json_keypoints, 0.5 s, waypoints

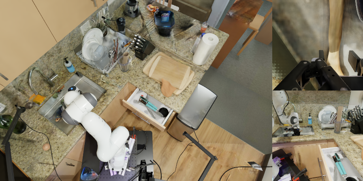R 398 341 55, -7 -5 -100, 90 42 -9, 49. Camera -203 -154 1617, 45 0 -89, 0 -100 0
{"arm": {"points": [407.2, 346.4, 174.1, 367.0, 326.2, 57.6, 429.5, 355.4, 51.6]}}

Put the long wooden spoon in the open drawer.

{"arm": {"points": [407.9, 342.9, 136.9, 366.7, 323.1, 20.7, 428.8, 353.8, 14.2]}}
